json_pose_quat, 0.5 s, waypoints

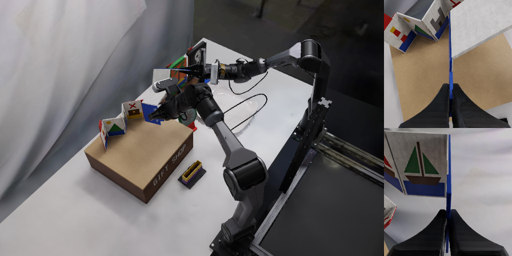R 448 -9 345, 71 68 19, 37 -59 72, 2. L 385 188 325, 61 3 -79, -27 -93 -25, 2. Camera -109 693 1158, 36 -49 -79, -81 -59 0
{"right": {"position": [0.448, -0.009, 0.345], "rotation": [0.024, 0.448, 0.453, 0.770], "gripper": 0.002}, "left": {"position": [0.385, 0.188, 0.325], "rotation": [0.076, -0.930, 0.171, -0.316], "gripper": 0.002}}

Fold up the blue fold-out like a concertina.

{"right": {"position": [0.439, 0.035, 0.323], "rotation": [0.042, 0.450, 0.433, 0.780], "gripper": 0.000}, "left": {"position": [0.393, 0.166, 0.336], "rotation": [-0.071, -0.944, 0.028, -0.322], "gripper": 0.000}}
